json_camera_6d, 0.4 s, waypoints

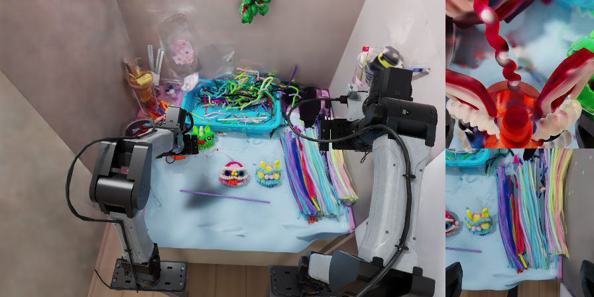R 284 -21 658, 1 9 100, 100 3 -2, 97. L -159 1 985, -5 13 99, 99 -10 6, 98. Camera 860, -1 -54 -84
{"right": {"position": [0.284, -0.021, 0.658], "rotation": [0.029, -0.996, 0.085, 1.000, 0.027, -0.015], "gripper": 0.097}, "left": {"position": [-0.159, 0.001, 0.985], "rotation": [-0.107, -0.987, 0.122, 0.993, -0.100, 0.061], "gripper": 0.098}}

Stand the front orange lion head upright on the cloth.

{"right": {"position": [0.284, -0.021, 0.658], "rotation": [0.028, -0.996, 0.085, 0.999, 0.027, -0.017], "gripper": 0.098}, "left": {"position": [-0.160, -0.001, 0.986], "rotation": [-0.110, -0.988, 0.108, 0.993, -0.104, 0.059], "gripper": 0.089}}
